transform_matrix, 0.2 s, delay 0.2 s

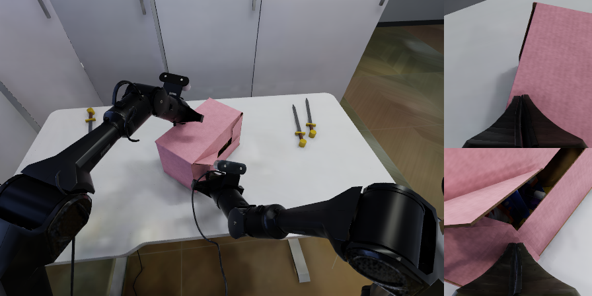R 355 -1 63, 84 31 -44, 9 -88 -46, 0. L 504 55 158, 59 -27 -76, -42 -91 0, 0. Camera -15 -10 607, 65 -5 -76, -7 -100 0
right matrix: 0.529 0.087 0.844 0.355 -0.353 -0.882 0.312 -0.001 0.772 -0.463 -0.436 0.063; gripper: 0.000
left matrix: 0.685 -0.421 0.595 0.504 -0.321 -0.907 -0.272 0.055 0.654 -0.005 -0.757 0.158; gripper: 0.000

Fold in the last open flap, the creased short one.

right matrix: 0.518 0.105 0.849 0.351 -0.342 -0.884 0.318 -0.004 0.784 -0.455 -0.422 0.064
